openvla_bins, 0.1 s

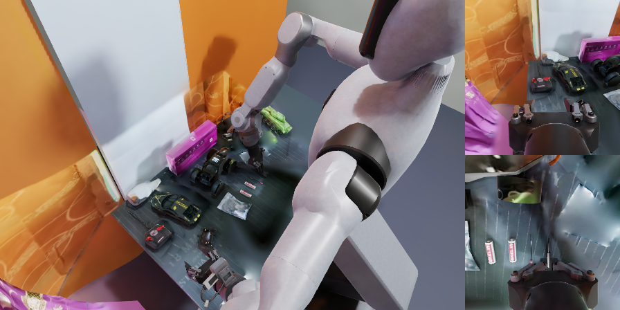R 121 75 1436, 27 69 67, 49 -70 52, 6. L -121 314 1059, -55 -13 83, 74 -54 41, 60. Camera 1203, 0 -61 -79

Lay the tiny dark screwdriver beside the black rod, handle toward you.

127 129 128 128 128 128 0 128 128 128 128 128 128 170
